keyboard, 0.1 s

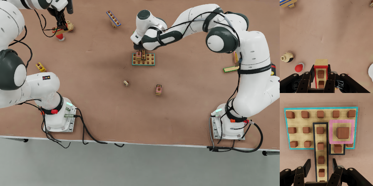R 21 1109 763, 1 100 7, -100 1 2, 56. L -432 838 728, 0 100 0, 20 0 -98, 32. Camera 1138, -1 93 36, 100 1 0

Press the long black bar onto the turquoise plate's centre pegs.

R> r8 s1 x1 L> x31
